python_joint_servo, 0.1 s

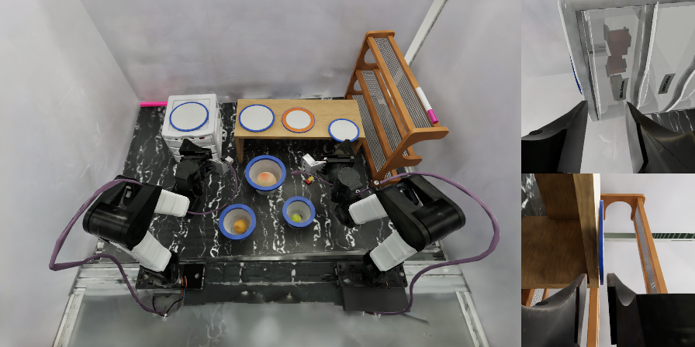R joints 26 94 17 76 26 -90, 376 -248 173, 100 -2 -1, 1 1 100, 20. L joints -18 94 23 64 -20 87, 399 268 148, 99 4 -13, -13 -1 -99, 35. Camera -122 11 846, 51 2 -86, 0 -100 -2
right.servo_j([0.451, 1.633, 0.305, 1.322, 0.450, -1.579])
right.gripper.move(0.020)
left.servo_j([-0.316, 1.647, 0.397, 1.112, -0.356, 1.514])
left.gripper.move(0.035)

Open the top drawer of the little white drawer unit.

right.servo_j([0.445, 1.635, 0.332, 1.306, 0.443, -1.574])
right.gripper.move(0.000)
left.servo_j([-0.307, 1.663, 0.401, 1.147, -0.340, 1.516])
left.gripper.move(0.034)
